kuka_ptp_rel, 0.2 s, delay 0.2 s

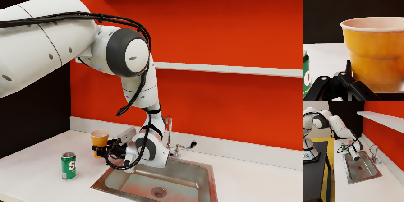R joints -30 56 10 -101 67 90 21, 553 76 205, 6 100 0, 100 -6 2, 69. Camera -95 -358 559, 95 27 -17, 28 -96 6

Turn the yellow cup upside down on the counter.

PTP_REL {A1 -1.26, A2 -0.07, A3 1.28, A4 -0.63, A5 -0.15, A6 1.22, A7 -21.17}
GRIP(28.8)
